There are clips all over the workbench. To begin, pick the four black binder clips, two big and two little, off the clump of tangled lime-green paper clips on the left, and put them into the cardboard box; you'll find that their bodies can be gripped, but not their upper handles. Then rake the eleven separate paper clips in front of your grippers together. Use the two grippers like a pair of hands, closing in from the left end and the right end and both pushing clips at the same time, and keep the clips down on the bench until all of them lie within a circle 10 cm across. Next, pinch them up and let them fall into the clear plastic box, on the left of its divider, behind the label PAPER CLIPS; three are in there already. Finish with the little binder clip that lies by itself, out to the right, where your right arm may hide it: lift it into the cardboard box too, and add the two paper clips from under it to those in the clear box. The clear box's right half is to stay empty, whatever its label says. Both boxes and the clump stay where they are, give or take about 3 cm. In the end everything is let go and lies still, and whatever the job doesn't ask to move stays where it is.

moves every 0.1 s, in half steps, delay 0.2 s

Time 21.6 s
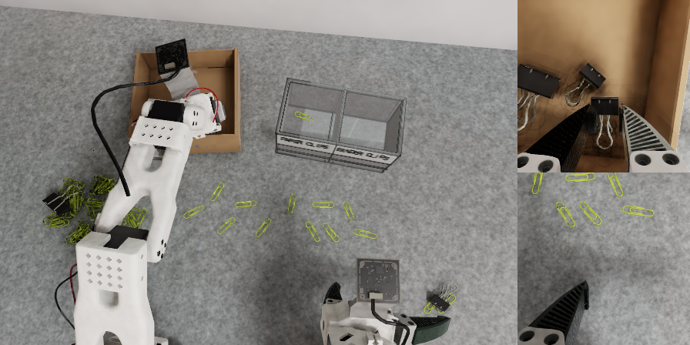C572 R522618250501587549600503493111 L477619310507590542597484518019

L502492504
L502494502
L502496502
L502494502
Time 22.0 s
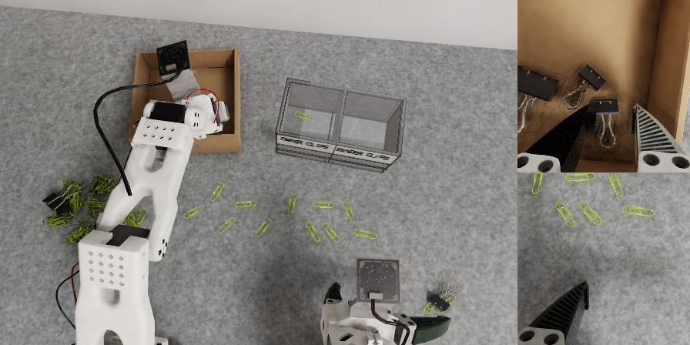C572 R522618250501587549600503493111 L477620311507590544597484518027

L502496502
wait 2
L499478492498500500500
L496460482
L481448472498488496500
L467448463491476495500
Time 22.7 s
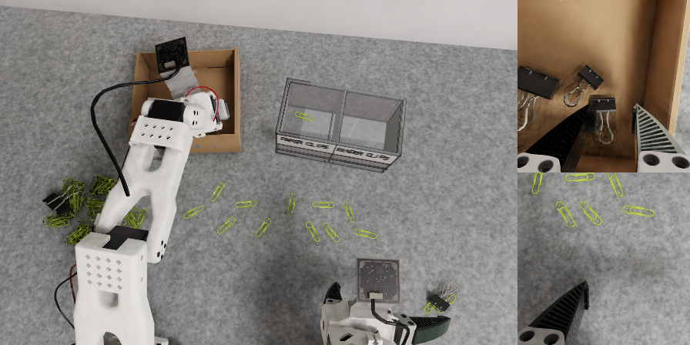C572 R522618250501587549600503493111 L477616310507589545597483517027

L452468462485454487500
L439492467482438483500
L437506465480434484500
L439504467482434483500
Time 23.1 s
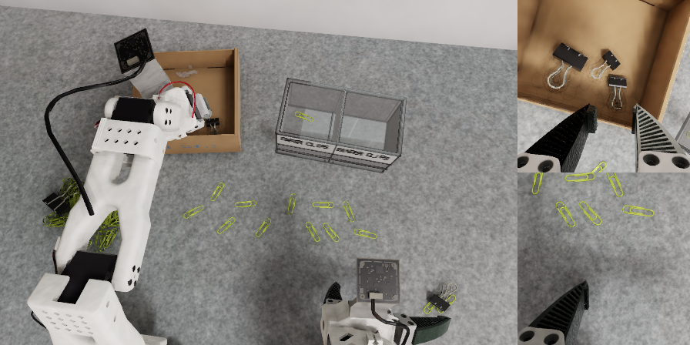C572 R522618250501587549600503493111 L471607304504591541590478538027

L439506465485434485500
L439506465485434485500
L439504465485432485508
L441504467485432487508
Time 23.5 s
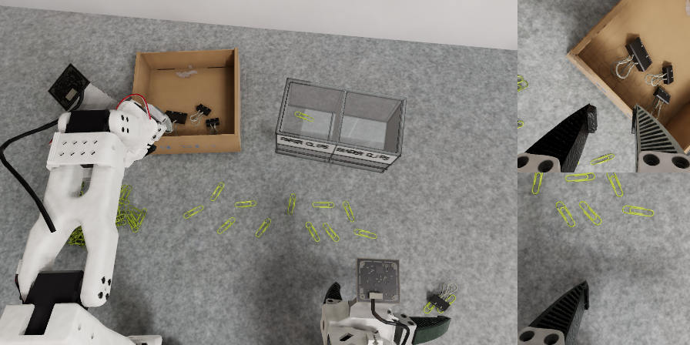C572 R522618250501587549600503493111 L459607297498595531559476577027

L441502469487432487513
L441502471489432489509
L439502469489432489505
L441504467487432489500
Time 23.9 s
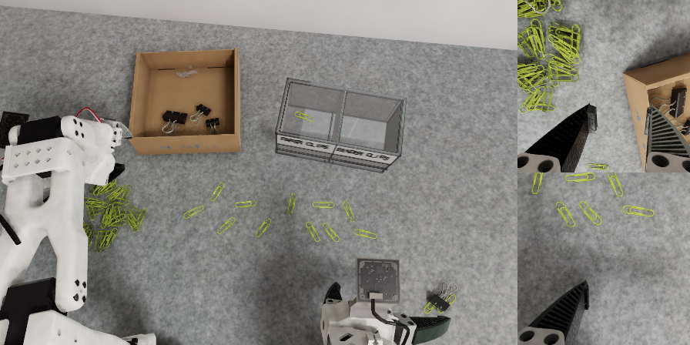C572 R522618250501587549600503493111 L447608291495598520513481597039

L441504469487432489500
L441504471487432491500
L441504471489432491500
L441502469489432491500
